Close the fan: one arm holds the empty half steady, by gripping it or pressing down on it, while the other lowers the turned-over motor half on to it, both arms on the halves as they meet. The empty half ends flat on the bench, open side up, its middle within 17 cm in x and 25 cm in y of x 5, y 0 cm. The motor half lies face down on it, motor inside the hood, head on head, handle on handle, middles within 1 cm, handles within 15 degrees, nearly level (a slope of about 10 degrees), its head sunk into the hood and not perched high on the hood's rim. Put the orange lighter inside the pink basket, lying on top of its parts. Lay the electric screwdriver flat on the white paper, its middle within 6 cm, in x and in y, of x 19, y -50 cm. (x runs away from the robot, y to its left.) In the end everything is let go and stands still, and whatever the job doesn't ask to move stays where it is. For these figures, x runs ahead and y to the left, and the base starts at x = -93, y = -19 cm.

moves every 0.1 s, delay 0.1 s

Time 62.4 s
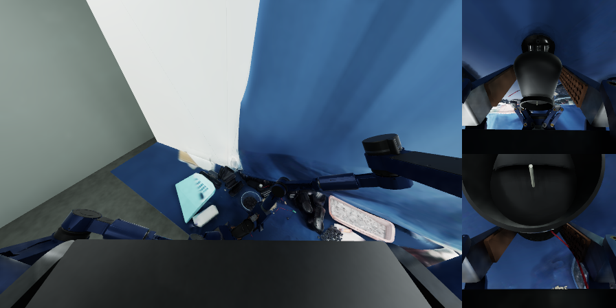C545 R532715315470594483451500587062 L511709303549583527452500588062 E500545

L500500500500500500504
L501505501
L502514504500500500490
L503514504
L502507502
L500502501500500500504
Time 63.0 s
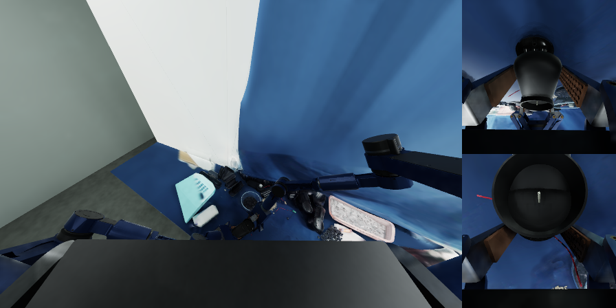C545 R532715315470594483451500587062 L512713305549583527452500588062 E500545

hold
L500500500500500500490
hold
L501503500
L502505500500500500504
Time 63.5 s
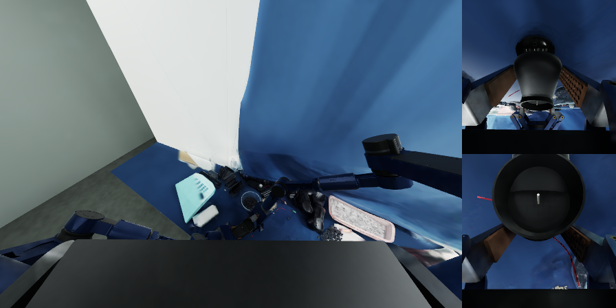C545 R532715315470594483451500587062 L512713305549583527452500588062 E500545

L501503500
L501503500500500500490
L501504500
L501504500500500500504
L501504500
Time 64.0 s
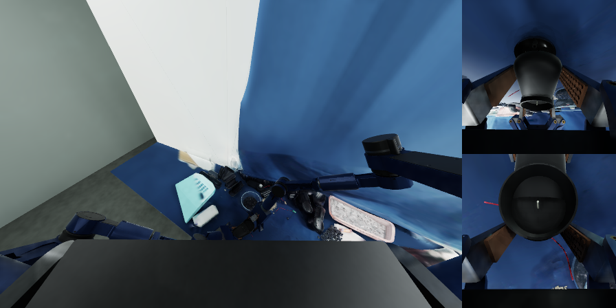C545 R532715315470594483451500587062 L513715305549583527452500588061 E500545

L500503500500500500490
L500503500
L500503500500499500504
L500502500
L501503500500500500490
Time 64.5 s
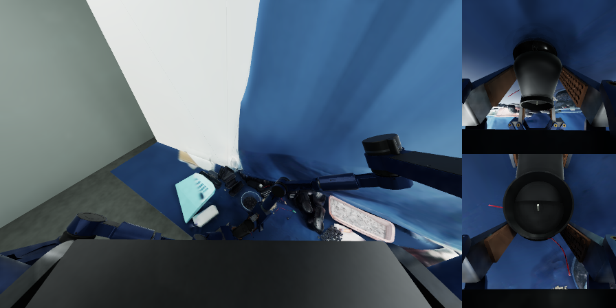C545 R532715315470594483451500587062 L513717305549583527452500588061 E500545

L501503500
L500502500500500500504
L500502500
L500502500500500500490
L500502500
